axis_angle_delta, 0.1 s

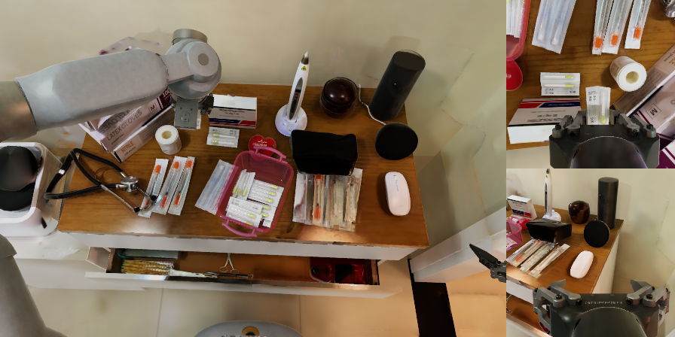R 294 -463 165, 73 31 -60, 37 -93 -3, 102. L 600 149 110, 33 13 -93, 0 99 14, 35. Camera 91 -9 852, 44 1 -90, 3 -100 0

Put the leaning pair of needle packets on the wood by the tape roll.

left position: 1.2 1.1 -5.0; rotation: 0.41 -0.91 -0.03 2.2; gripper: 3.0
